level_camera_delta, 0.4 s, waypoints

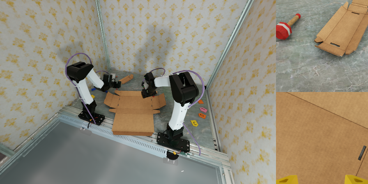R 70 617 699, -19 88 45, 92 0 39, 41. L -228 617 895, 16 40 90, 98 2 -18, 93. Camera 710, 0 64 77, 100 0 0

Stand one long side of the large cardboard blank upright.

R495546501500500500499 L515504505483525510500
